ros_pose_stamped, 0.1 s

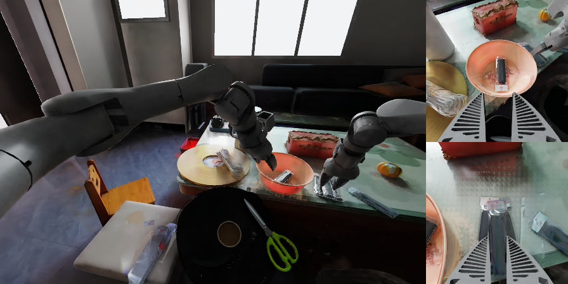R 601 -468 34, 34 -15 -93, -41 -91 0, 32. L 579 -178 157, 39 -44 -81, -74 -67 0, 56. Base. Camera 31 23 531, 89 0 -45, 0 -100 0
right_pose: {position: {x: 0.6012, y: -0.4676, z: 0.0337}, orientation: {x: 0.960, y: -0.206, z: 0.186, w: 0.041}}
right_gripper: {position: 0.0322}
left_pose: {position: {x: 0.5786, y: -0.1777, z: 0.1572}, orientation: {x: 0.868, y: -0.387, z: 0.283, w: 0.127}}
left_gripper: {position: 0.0562}
base: {forward: 0.0000, left: 0.0000, turn_left: 0.000}

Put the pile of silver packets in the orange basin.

right_pose: {position: {x: 0.5990, y: -0.4681, z: 0.0376}, orientation: {x: 0.961, y: -0.201, z: 0.183, w: 0.043}}
right_gripper: {position: 0.0000}
left_pose: {position: {x: 0.5758, y: -0.1749, z: 0.1594}, orientation: {x: 0.867, y: -0.390, z: 0.284, w: 0.128}}
left_gripper: {position: 0.0581}
